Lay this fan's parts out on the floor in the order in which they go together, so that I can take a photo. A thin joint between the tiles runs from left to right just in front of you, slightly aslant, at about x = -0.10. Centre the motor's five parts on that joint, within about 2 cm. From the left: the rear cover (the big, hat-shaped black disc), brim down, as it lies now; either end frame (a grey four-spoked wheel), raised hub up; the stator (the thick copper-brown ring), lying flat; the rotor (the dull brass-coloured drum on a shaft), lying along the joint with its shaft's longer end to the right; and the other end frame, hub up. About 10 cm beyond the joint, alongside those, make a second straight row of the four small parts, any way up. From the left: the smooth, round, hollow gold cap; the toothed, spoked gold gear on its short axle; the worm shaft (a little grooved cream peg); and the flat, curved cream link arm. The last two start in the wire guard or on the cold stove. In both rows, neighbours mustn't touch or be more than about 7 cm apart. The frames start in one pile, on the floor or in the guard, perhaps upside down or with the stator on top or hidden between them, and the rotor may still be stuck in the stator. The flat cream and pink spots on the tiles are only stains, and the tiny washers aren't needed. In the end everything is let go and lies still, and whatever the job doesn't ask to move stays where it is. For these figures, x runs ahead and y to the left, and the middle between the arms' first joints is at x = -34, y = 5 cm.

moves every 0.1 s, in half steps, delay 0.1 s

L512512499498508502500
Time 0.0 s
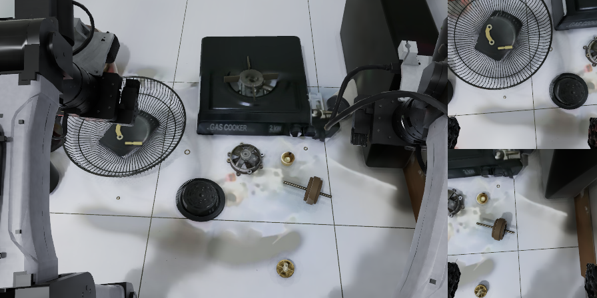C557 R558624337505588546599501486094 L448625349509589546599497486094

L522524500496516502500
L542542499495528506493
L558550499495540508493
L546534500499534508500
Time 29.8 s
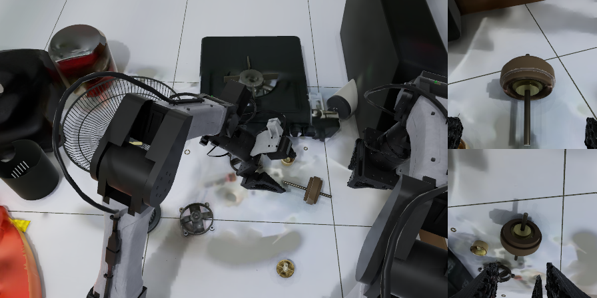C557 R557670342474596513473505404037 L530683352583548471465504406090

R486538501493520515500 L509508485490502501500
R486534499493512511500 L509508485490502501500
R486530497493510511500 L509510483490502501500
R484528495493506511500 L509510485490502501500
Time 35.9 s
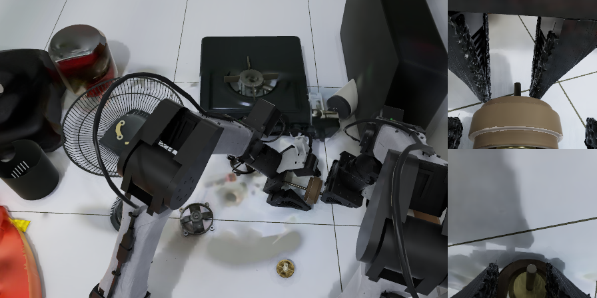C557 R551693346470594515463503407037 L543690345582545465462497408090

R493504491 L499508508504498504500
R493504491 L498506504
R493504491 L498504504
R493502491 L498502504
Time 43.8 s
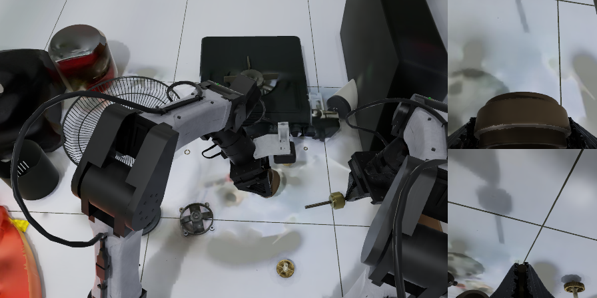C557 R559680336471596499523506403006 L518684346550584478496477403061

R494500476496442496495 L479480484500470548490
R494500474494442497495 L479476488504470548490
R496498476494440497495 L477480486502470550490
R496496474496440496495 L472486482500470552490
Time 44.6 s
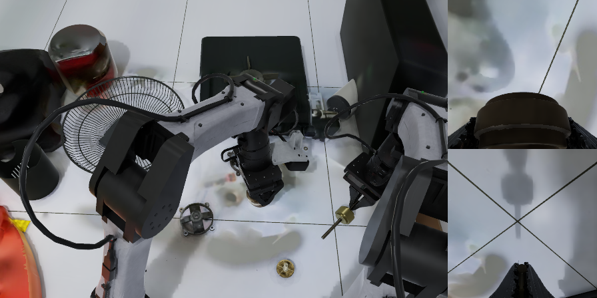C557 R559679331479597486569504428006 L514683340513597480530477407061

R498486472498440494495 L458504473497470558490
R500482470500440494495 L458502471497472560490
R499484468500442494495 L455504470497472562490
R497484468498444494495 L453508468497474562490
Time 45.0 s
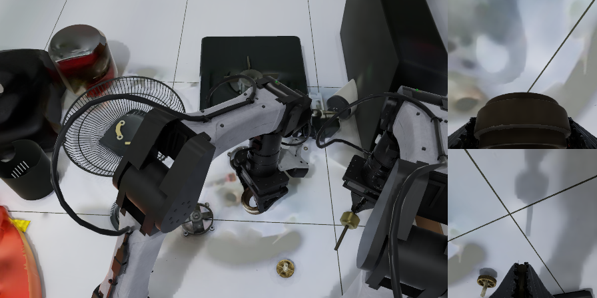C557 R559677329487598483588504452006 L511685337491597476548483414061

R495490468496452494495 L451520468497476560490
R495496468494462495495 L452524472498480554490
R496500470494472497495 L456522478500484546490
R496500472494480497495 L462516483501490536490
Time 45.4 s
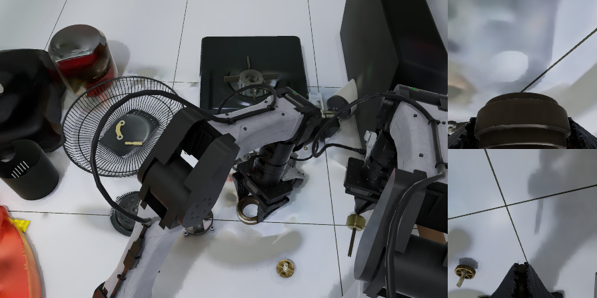C557 R559675328492598482595502468006 L509691334477593470559489420061

R494500476494484497495 L469510487502496528490
R494500478494488498495 L471508488502500524490
R492500479494490498495 L473510488502504522490
R492500479494492498495 L473512488502504520490
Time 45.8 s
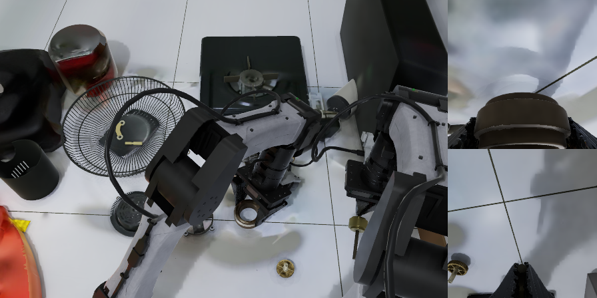C557 R560675327493598482597502474006 L508693333473591469564493423061

R492502479494492497495 L473516488501504518490
R494502478494494497495 L475518488501504518490
R492502481494494497495 L475516488501504518490
R494502480494496498495 L475512490501504518490
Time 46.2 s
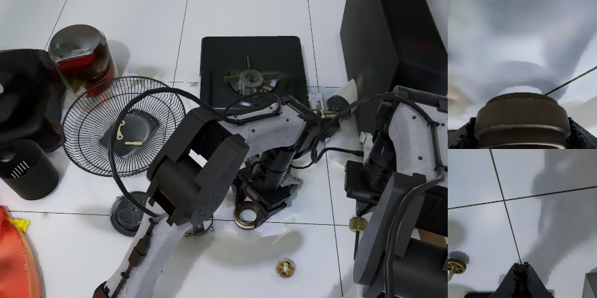C557 R560675327494598481597502476006 L508695333472591469564493423061

R492502481494496498495 L475508488501506518490
R492502481494496498495 L473506488501506518490
R492502481494496498495 L473506488501506518490
R492502481494496498495 L473506488501506518490
R492502481494496498495 L473506488501506518490
R492502481494496498495 L475506488501506518490
R492502481494498498495 L477506490501504516490
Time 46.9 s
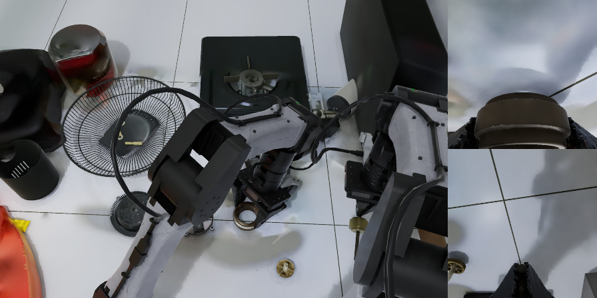C557 R560675327494598481597502476006 L507696333470590469563494423061

R495500484 L481504493501502512490
R497500490 L484504495501500508490
R500500494 L486504497501502508490
R500500494 L486504497501502508490
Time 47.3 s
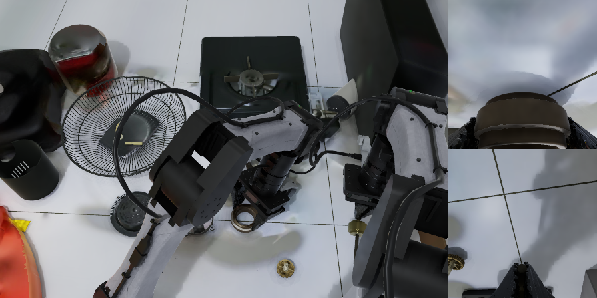C557 R559675325494598480597501477006 L506696332467589470563497422061

R500500494 L488504499500502506490
R500500494 L490504499500500506490
R500500494 L490504499500502506490
R500500494 L490504499500502506490
R498500494 L490504499500502506490
R498500496 L490504499500500506490
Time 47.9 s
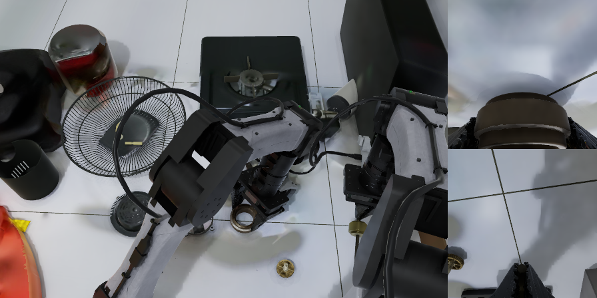C557 R559675325494598479597501477006 L506696332467589470563497422061

L490504499500500506490
L490504499500502506490
L490504499500502506490
L490504499500502506490
L490502499500502506522
L490502499500502506522
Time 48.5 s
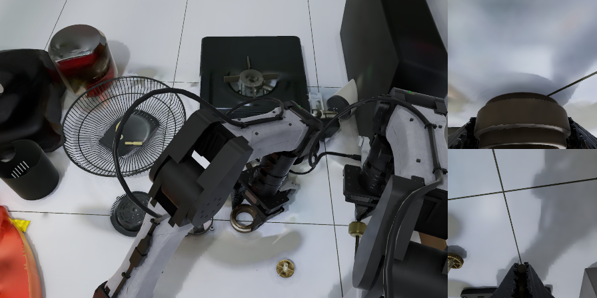C557 R559675325495598479597501478006 L506696332467589470563497422061

L490502499500500506520
L494500498
L494480498502500500500
L496460498506500496500
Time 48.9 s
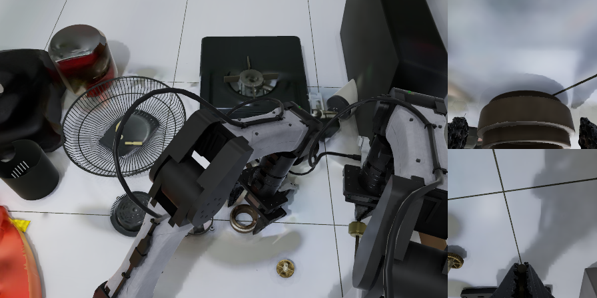C557 R559675324495598479598501478006 L505696332466589470562498422081

R498500500500494500495 L484434505509504487500
R498502500500488500495 L473408514514506481500
R496500500500484500495 L470394523516508477500
R496500500500476500495 L453412538514514477500
R494500502500468500495 L434438548510518479500
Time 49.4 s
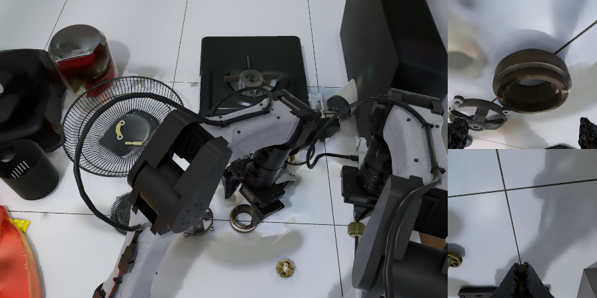C557 R558675324496597478598500481006 L503686333472593477560498420081

R494500502500464500495 L422458553508524481500
R494500502500462500495 L425466560510528479500
R494500504502460500495 L433468568514530475500
R496500504502458500495 L440470571518532472500
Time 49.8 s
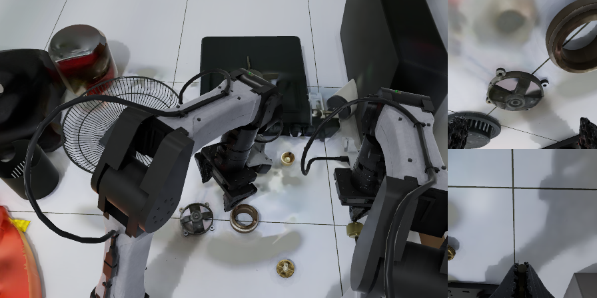C557 R556675324499597477600500497006 L490681339477595478555494417081

R497500506502458500495 L438472573518534472500
R497500508502458500495 L438472573520534474500
R497502508502458498495 L438472575520534474500
R495502510504458498495 L438474575520534474500
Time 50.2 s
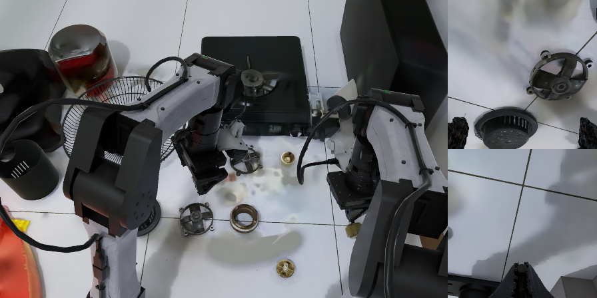C557 R555675324503597476599501516006 L478679348485597482545491411081

R495502512504458498495 L438474575520534474500
R497502514504458500495 L440474577522534474500
R497504516506458500495 L442472579522534472500
R497504518506458500495 L447470585524536470500
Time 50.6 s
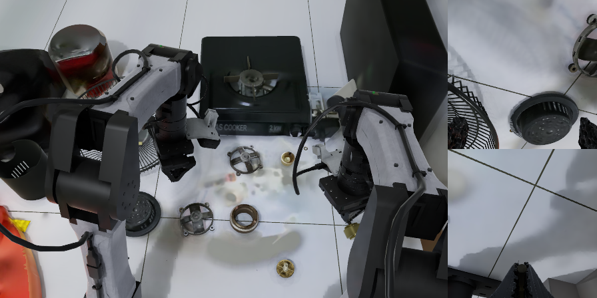C557 R552675323507597476594501534006 L465679355490598485533489406081

R496504520506458498495 L449472588523534468500
R494504523508458497495 L449480586522534470495
R494506523508458497495 L447490585520534470495
R494506523508458499495 L447494583518534470500
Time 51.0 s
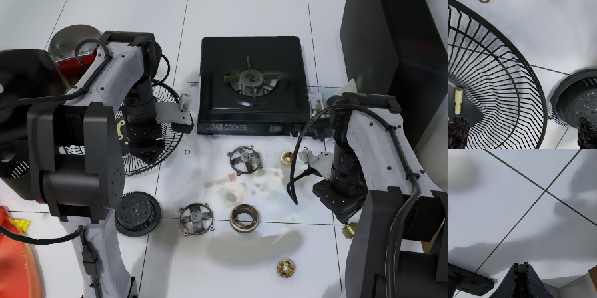C557 R550675323512597477586502551006 L453676365499600491521491403079

R490506527508454499495 L447494583520534470479
R484506527508448499495 L444492581520534470479
R490506527508460499495 L469490557516528477488
R484506527508458497495 L482498544512524481479
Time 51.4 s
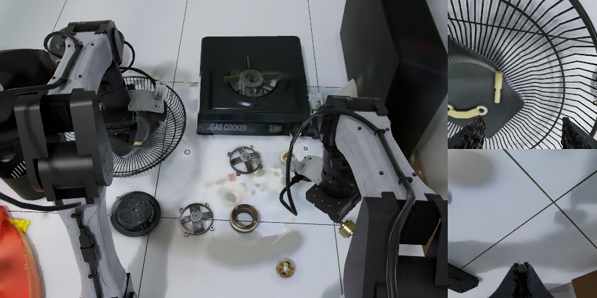C557 R547676324516597480571503570006 L441677376509600496507495400057

R478508530508454497495 L493508533510520481479
R461514533508446497495 L500524530509516483485
R449516536508444497495 L504538528509510485495
R443518539510444497495 L504534526511506489500
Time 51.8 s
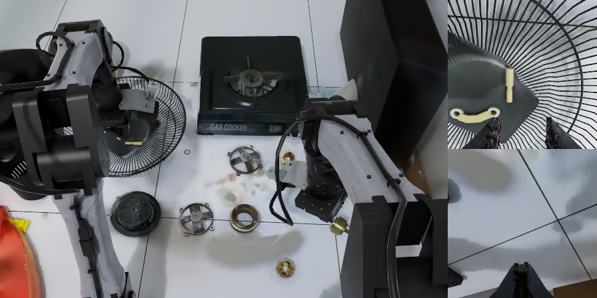C557 R542677325520596483555503583006 L440680377512599494500494400034

R439520541508444499495 L506530526513504489500
R439526541508444499495 L504520526513502491500
R439532543506446498495 L504510528513502491500
R449550540504454498495 L504504526513500491500
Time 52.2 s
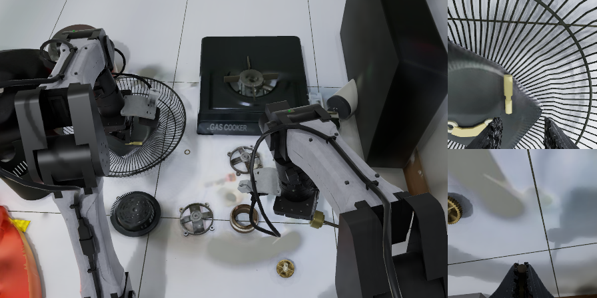C557 R531678327524597491529502596006 L440685377513599494498494400033

R461560537504464498495 L504502524511500491500
R473562534504474498495 L504500522509500491500
R479552534506478500495 L504498522509500491500
R483546536508486499495 L504498522509500491500
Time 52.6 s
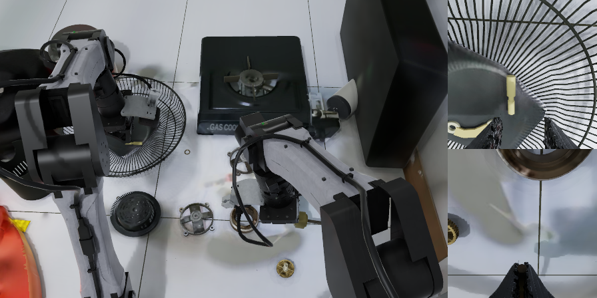C557 R525686328527596494511503599006 L440685378513599495498495400033

R490542531508490499495 L504498522509500491500
R494540529506494500495 L504498522509500491500
R496538526504494500495 L502498522509500493500
R494536527504494500495 L499496518510500495500
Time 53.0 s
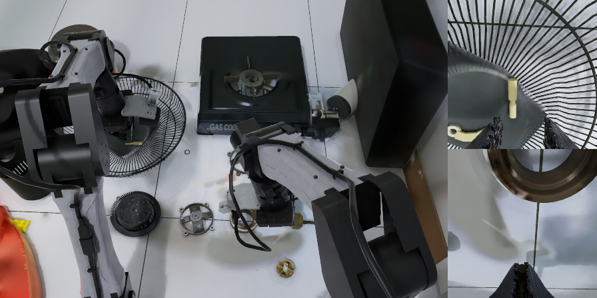C557 R524689329527596496509502600006 L441685378515599495498496400033

R496536524504494500495 L499494514508500497500
R496536522504496500495 L499494512506500498500
R496530522504496500495 L499494508
R496524522 L499494508
